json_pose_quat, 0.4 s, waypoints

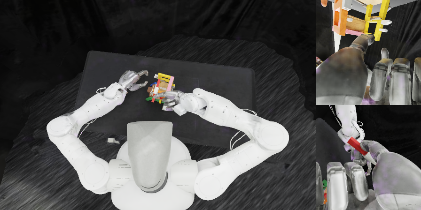R 371 1 369, -7 100 -4, -20 3 98, 10, tips -39 -86 194, -39 -102 194, -24 -78 98, -3 -82 92, 18 -87 80. L 532 57 231, 32 -73 -60, 87 -3 50, 31, tips -46 73 197, -45 112 197, -25 75 101, -5 78 96, 15 80 86. Camera 42 -27 1288, 30 1 -96, 2 -100 -1
{"right": {"position": [0.371, 0.001, 0.369], "rotation": [0.045, -0.097, 0.715, 0.691], "gripper": 0.010, "thumb": [-0.039, -0.086, 0.194], "index": [-0.039, -0.102, 0.194], "middle": [-0.024, -0.078, 0.098], "ring": [-0.003, -0.082, 0.092], "little": [0.018, -0.087, 0.080]}, "left": {"position": [0.532, 0.057, 0.231], "rotation": [0.433, 0.708, 0.547, -0.106], "gripper": 0.031, "thumb": [-0.046, 0.073, 0.197], "index": [-0.045, 0.112, 0.197], "middle": [-0.025, 0.075, 0.101], "ring": [-0.005, 0.078, 0.096], "little": [0.015, 0.080, 0.086]}}

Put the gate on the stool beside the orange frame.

{"right": {"position": [0.386, 0.057, 0.248], "rotation": [0.054, 0.044, 0.725, 0.685], "gripper": 0.000, "thumb": [-0.040, -0.086, 0.194]}, "left": {"gripper": 0.033, "thumb": [-0.045, 0.074, 0.197], "little": [0.015, 0.081, 0.086]}}
